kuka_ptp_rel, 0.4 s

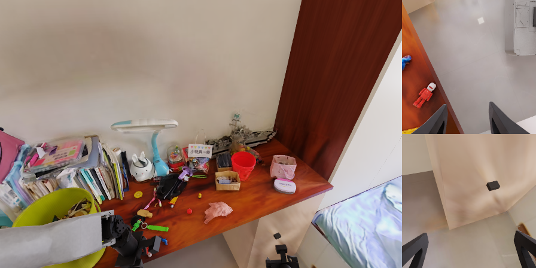R joints -6 -6 3 49 1 -1 -1, 601 -285 -114, 80 -6 -60, 2 -99 13, 89. L joints 73 62 -111 -97 23 20 41, 483 272 142, 0 -29 -96, -100 3 -1, 42. Torso joints -154. Base. Head 0 33. Camera 153 58 883, 83 1 -55, 0 -100 -1

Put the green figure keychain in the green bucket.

L: GRIP(41.5)
SET_base({forward 19.3, left -4.3, turn_left -1.49})
